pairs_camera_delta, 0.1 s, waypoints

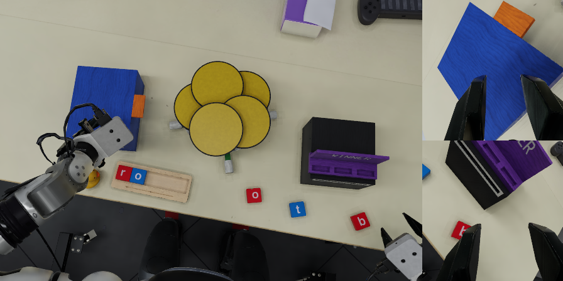R 336 155 678, -16 -60 78, 67 -65 -36, 43. L -209 -30 745, 13 -51 85, 50 77 39, 31. Camera 846, 0 -24 -97

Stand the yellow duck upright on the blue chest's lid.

R: position x=-1 y=-1 z=+0 rotation rx=+0.0 ry=+0.0 rz=+0.1 grip=+1 | L: position x=-35 y=+20 z=-5 rotation rx=-18.6 ry=+4.1 rz=+2.9 grip=+7
